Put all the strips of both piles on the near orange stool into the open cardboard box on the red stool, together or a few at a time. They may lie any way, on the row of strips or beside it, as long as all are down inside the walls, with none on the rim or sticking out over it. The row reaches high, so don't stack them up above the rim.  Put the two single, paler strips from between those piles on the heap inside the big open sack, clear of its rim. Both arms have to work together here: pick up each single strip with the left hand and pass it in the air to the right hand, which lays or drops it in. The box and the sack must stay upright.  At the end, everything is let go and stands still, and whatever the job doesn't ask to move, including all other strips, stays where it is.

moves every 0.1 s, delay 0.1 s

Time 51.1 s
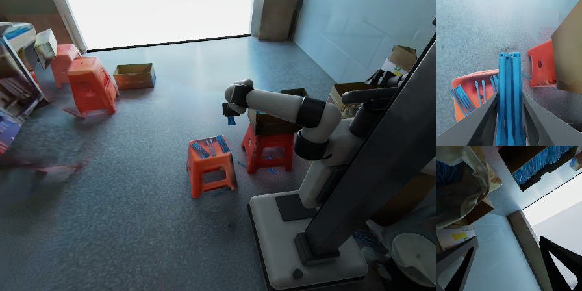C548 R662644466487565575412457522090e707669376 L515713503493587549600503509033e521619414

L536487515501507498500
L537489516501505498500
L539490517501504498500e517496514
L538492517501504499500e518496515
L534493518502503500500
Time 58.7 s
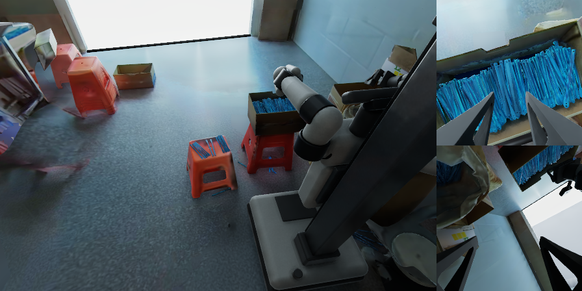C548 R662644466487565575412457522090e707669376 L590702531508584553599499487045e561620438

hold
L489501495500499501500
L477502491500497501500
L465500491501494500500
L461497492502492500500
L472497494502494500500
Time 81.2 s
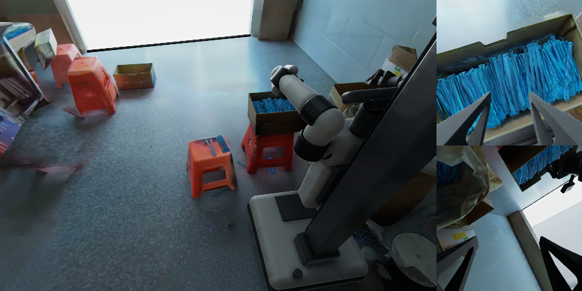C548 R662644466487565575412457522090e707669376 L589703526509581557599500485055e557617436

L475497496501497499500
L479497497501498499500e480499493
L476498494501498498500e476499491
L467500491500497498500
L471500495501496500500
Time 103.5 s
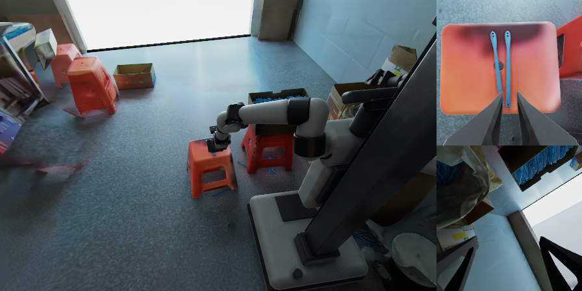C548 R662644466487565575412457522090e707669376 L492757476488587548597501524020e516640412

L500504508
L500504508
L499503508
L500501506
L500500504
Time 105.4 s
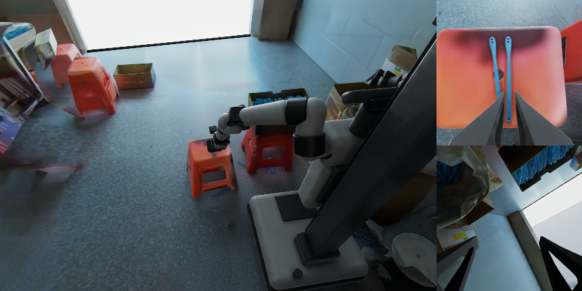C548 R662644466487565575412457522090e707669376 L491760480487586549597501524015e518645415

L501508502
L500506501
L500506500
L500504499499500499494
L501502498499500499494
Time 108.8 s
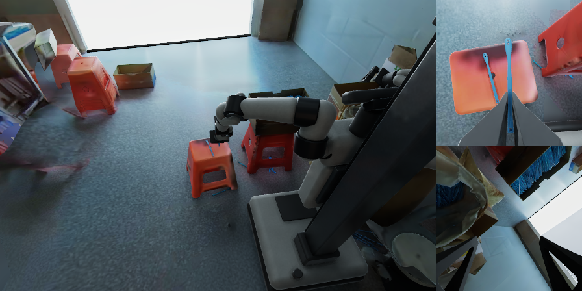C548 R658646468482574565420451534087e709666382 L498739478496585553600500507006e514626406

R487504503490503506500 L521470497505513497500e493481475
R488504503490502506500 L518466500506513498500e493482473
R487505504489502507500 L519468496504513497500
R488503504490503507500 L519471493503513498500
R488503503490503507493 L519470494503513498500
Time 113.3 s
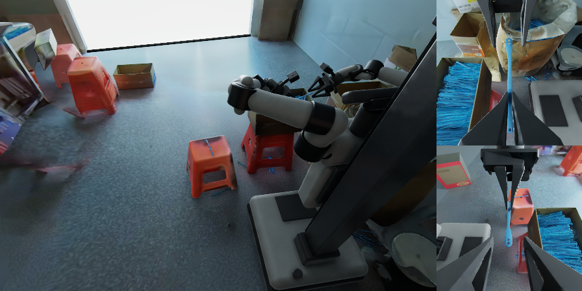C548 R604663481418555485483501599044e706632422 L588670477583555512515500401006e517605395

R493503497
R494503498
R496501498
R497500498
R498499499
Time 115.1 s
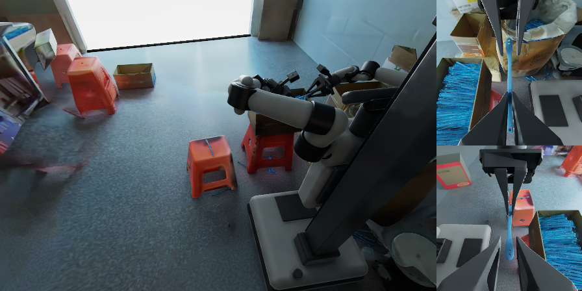C548 R601664480418555485483501598019e704631424 L588670478583555512515500401006e517605395

R500500500500500500491
R500500500500500500493
R500500500500500500494
R500500500500500500495
R500500500500500500495
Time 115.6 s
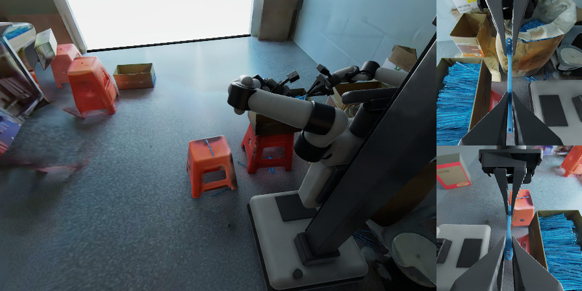C548 R601664480418555485483501599009e704631424 L588670477583555512515500401006e517605395

R500500500500500500504
hold
hold
hold
L499500500500499500523
L499500500500499500523
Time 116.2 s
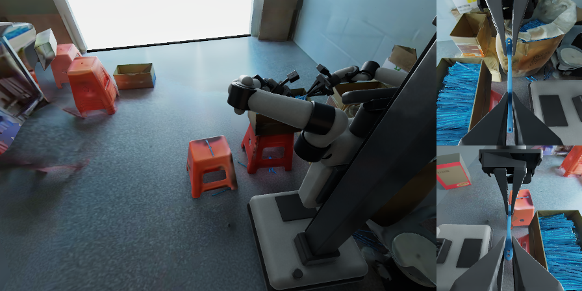C548 R601664480418555485483501599009e704631424 L588670477583555512515500401009e517605395

L500500500500500500514
hold
hold
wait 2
R511495501500501500500 L490498498499498500500
R522489502500502500500 L480495497499497501500
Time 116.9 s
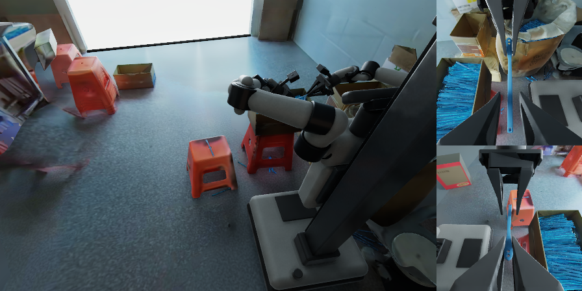C548 R601664480418555485483502599009e705632423 L588670477583555512515500401027e517605395

R532487502500505499500 L472498496499494502500
R536489500501507499500 L470504494498492502500
R528492499501506500500 L476507493497493502500
R529494498501508500500 L478509494497492502500
R533496495500509499500 L476511495498490503500
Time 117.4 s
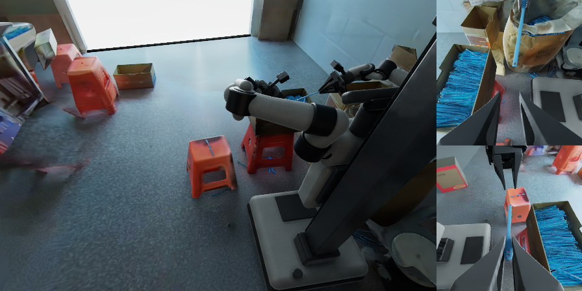C548 R615660480417555492492502600009e711640413 L575670476580557520526499403027e515604387

R538495495500510500500 L470516496498487504500
R538497496501512500500 L470515497498487504500
R537498494501512500500 L472515497498488504500
R538501493500512500500 L472516496498487504500
R525501497500508501500 L482511497498492502500
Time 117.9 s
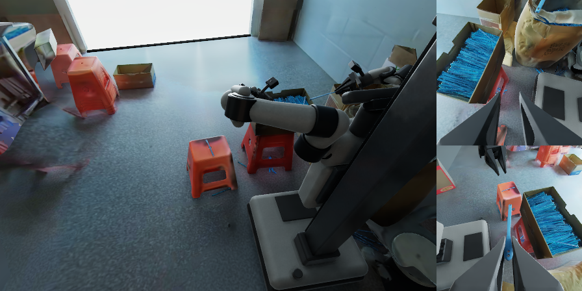C548 R632658476418556507510501600009e713654400 L562677474571562533544497410027e514604380

R524501496499508501500 L482511497498492502500
R531502494499510499500 L476515497498489503500
R539500494500512500500 L469518496498486504500
R524502496499508500500 L480512496498491503500
R524502496499508500500 L481511497498491502500
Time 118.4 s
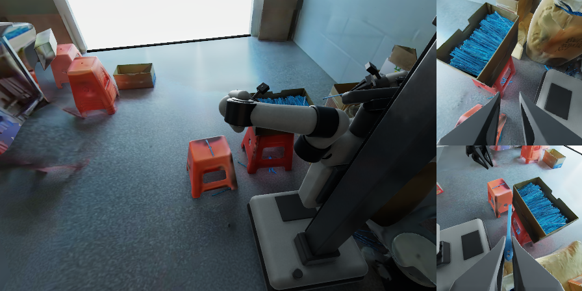C548 R647657474419556520525501597009e712663389 L551683473562566542558497419027e514605376

R532501495500510499500 L476515497498489503500
R539501494500513500500 L469519495497487504500
R526502496499509501500 L480514496498491503500
R526501496499509501500 L478513497498490502500
R533501494499511500500 L473516497497488503500
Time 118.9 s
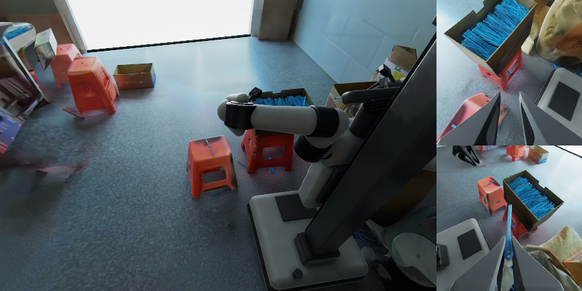C548 R659658471424557531538500592009e709669381 L542688472553569549569498428027e514605373

R541500493500513500500 L466521494496486504500
R526502496499508501500e493513492 L478514496498490503500e496505496
R525503495499509501500e492513493 L480515496498490502500
R531502493500511500500 L478519497497488502500
R537503491500513499500 L476523495496487502500
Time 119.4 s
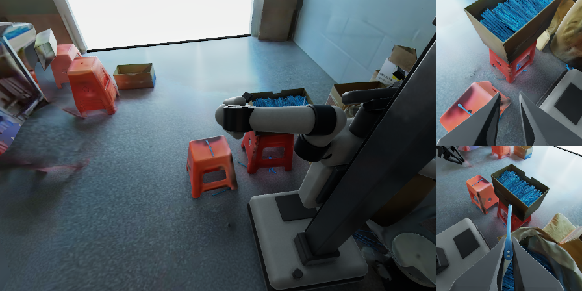C548 R674658469430557543553500585009e706674375 L531695471541572556582499442027e512607373

R537509490498514500500 L474524496496487503500
R537510489498514500500 L475527497496486502500
R535510489498514500500 L478528496496487502500
R535511489498514500500e489511488 L482529497496487501500
R535512488498514500500e488512489 L482530498496486501500
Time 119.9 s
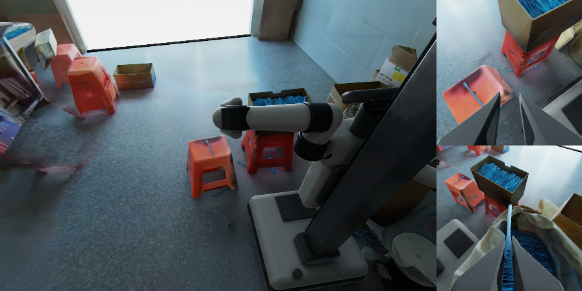C548 R691662464443560556570500571009e701677366 L519706470526576559593498463027e511610376

R532511488498513500500 L483528499497487501500
R531512488498513500500 L483528500497488501500
R534514487498515499500 L481528501497487501500
R533514488498514500500 L484525501497488501500
R529517490499512500500e488512494 L484527500496487501500
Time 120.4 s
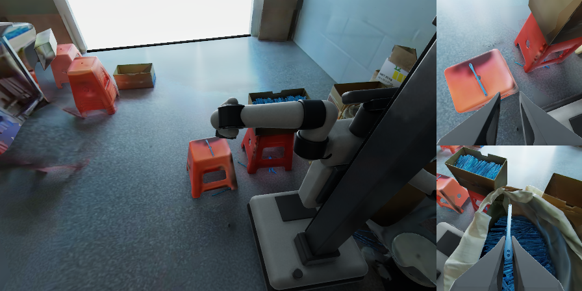C548 R705668459456562565583501555009e696680360 L510721469511580559599497485027e509616384

R527522491499511499500e486515495 L481529502497485501500
R519519493499508500500 L484526500497488501500
R512518495500505500500 L485527498496488501500
R511524496500505499500 L481529501497486501500
R509522496499504500500 L485525501498488501500
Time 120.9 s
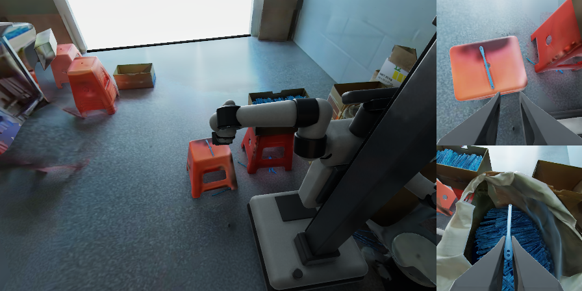C548 R715677455466563570590501543009e691685357 L501733469498583555600497508027e508624391

R506520497 L486528498496489501500
R504521499e487514501 L482530500496487501500
R503518498e487514503 L486523501497490501500
R500509500 L492523500498492500500
R501506500 L490522503498493501500
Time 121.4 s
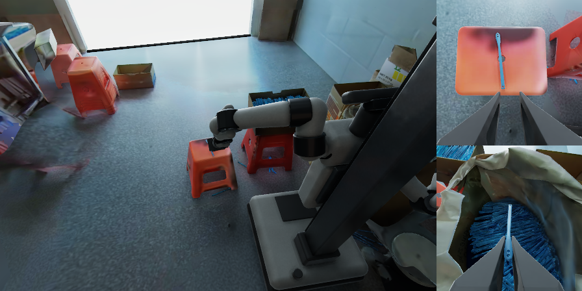C548 R717687454468564570591502540009e686690356 L493746469487586550596498527027e508634398

R500507500 L491520504498494501500
R502504500 L495518503498496501500
R502503500 L497515503
R502502500e496505504 L497512502499498501500
R502502500e496506504 L498510502
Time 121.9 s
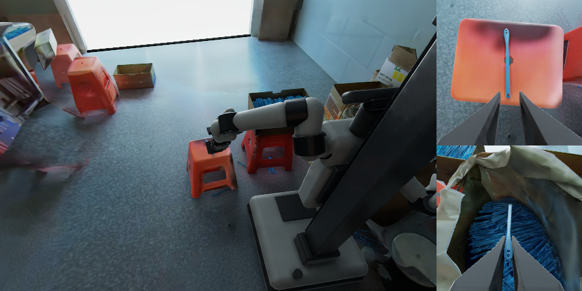C548 R717689454468564570591501541009e685690356 L490754472483586547594500534027e509641403

L498507502
R500500500500501500532 L499506502e506502509
R500500500500501500532 L499506502e506501509
R500500500500500500520 L502504505
L503502508
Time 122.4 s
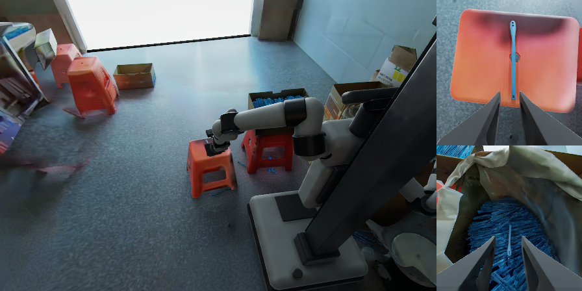C548 R717689455469564570591501540038e684692356 L488758471481587545593502536027e511643406

L502504507
L502503505
L504503502
L503502502
L503501502
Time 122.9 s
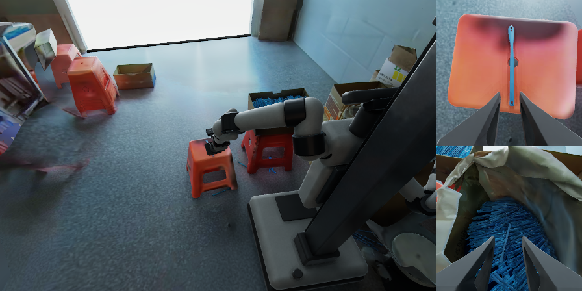C548 R717689455469564570592500540039e684692357 L488758473481587546593502536027e512644407

L503501502
L502501501
hold
hold
hold
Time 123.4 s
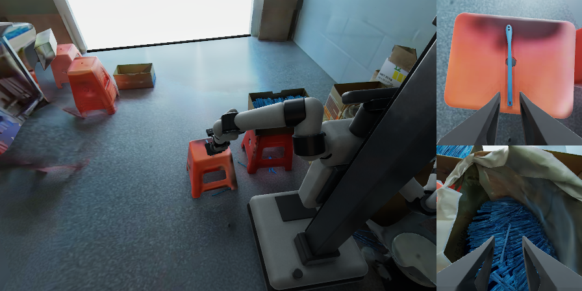C548 R717689455469564570592500540039e684692357 L488759473482587546594501535027e512645407

hold
L500501501500500500494
L499504502500500500494
L499506503500500499495
L500508503
L500508502
L501508502
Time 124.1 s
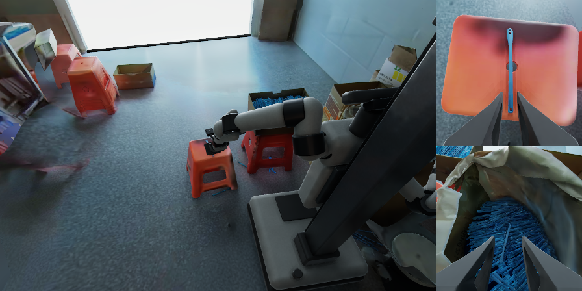C548 R717689455469564570592501540039e684692357 L487760475482586547593500536020e512647409

L500507501
L500506500
L501504499499500500494e504500505
L501502498499500500494e504499504
L501500499499501500490
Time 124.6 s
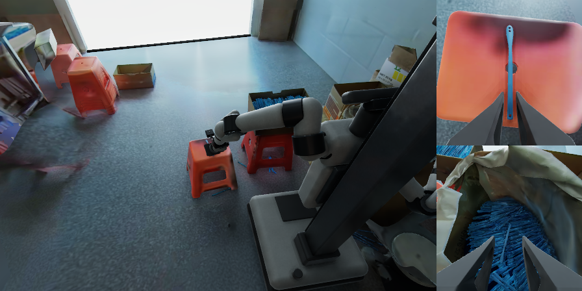C548 R717689455469564570592501540040e684692357 L487763476482587547593500536016e514649410

L500498501500501501491
L499499500500500501494
L499500499499500500495
L499500499499500500495
L499499500500500501495
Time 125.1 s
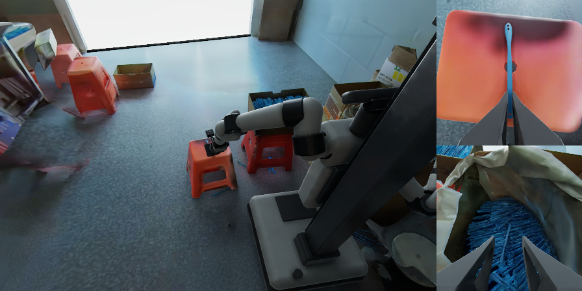C548 R717689455469564570592501540040e684692357 L488763476482586547594500535006e514649411

L500493499500500500504
L501487498
L501478501
L495474498
L494476495
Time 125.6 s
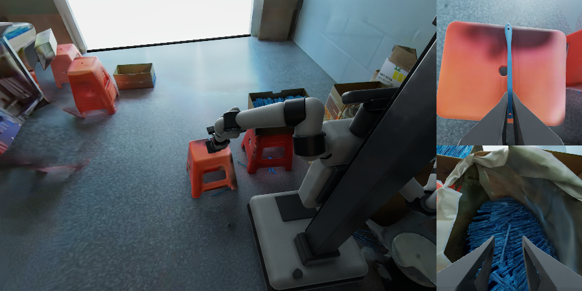C548 R717689455469564570592501540040e684692357 L490757478485586549594498534006e513644410

L495479496
L496489496
L496497496
L498502494
L498502494
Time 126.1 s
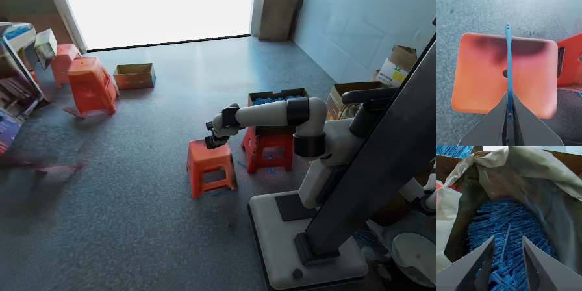C548 R717689455469564570592501540040e684692357 L489750478484586549594498534006e512639407

L498501495
L498502495
L499501496
L499501497
L500501498
hold
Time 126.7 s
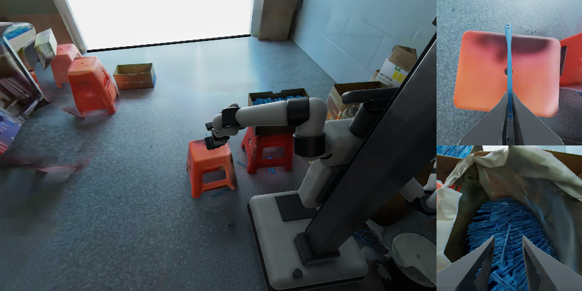C548 R717689455469564570592501540040e685692357 L488750477483586548594499535006e512638407

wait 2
R500488500 L506492499501504500500
R499476500 L511484498502508500500
R492465504501496499500 L514474500503512500500
R485464507501493500500 L515467503505513500500
R475465511502489501500 L521463503506516498500
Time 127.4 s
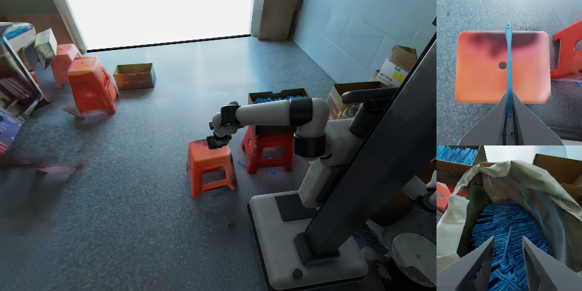C548 R715680455467564569591501542040e688689359 L493745474487586549597500524006e511632403

R467467513502486501500 L525460502507518498500
R465475514502486501500e518484508 L522462502507516499500
R466480513503486501500e515484506 L519466503506514498500
R470487512501487501500 L519471502505513498500
R471486512502487501500 L519472501504513498500
